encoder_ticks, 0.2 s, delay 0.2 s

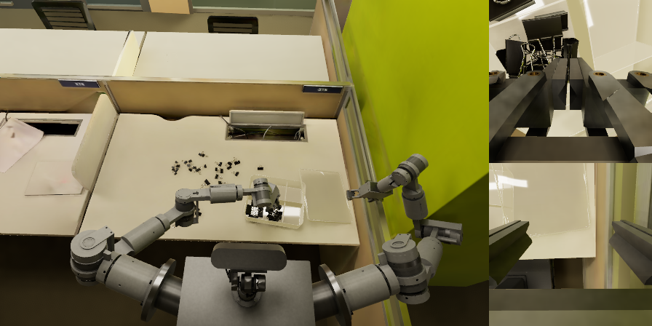R joints 128 -43 -79 -114 65 134 43, 402 -478 272, 24 3 -97, -4 -100 -4, 74. L joints 19 111 -13 -43 -57 64 -146, 452 -137 86, 19 -27 -94, 87 -40 29, 2. Camera -178 8 1437, 54 1 -84, 4 -100 1
3509,1560,1154,748,2792,3577,2534,74,2260,3312,1906,1564,1397,2773,386,2

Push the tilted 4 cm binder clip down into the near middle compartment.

3509,1560,1154,748,2792,3577,2534,74,2237,3306,1908,1554,1369,2785,379,0
